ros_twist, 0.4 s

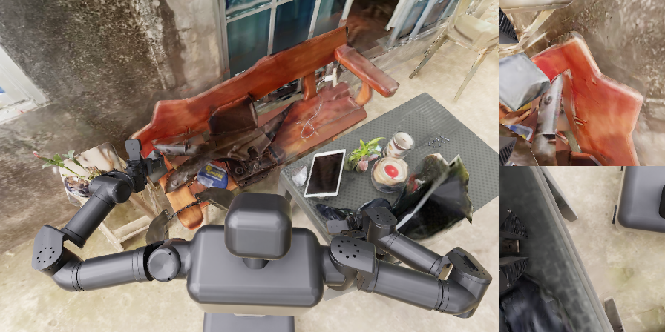R 202 -390 15, 1 1 -100, 99 16 1, 21. L 468 456 156, 75 12 -65, 15 -99 -1, 94. Camera -151 22 1223, 49 0 -87, 3 -100 1

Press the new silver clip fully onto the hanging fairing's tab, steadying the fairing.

right_twist: {linear: {x: 0.005, y: -0.002, z: -0.001}, angular: {x: 0.00, y: -0.01, z: 0.00}}
right_gripper: {position: 0.020}
left_twist: {linear: {x: 0.000, y: 0.000, z: 0.000}, angular: {x: 0.00, y: 0.00, z: 0.00}}
left_gripper: {position: 0.094}
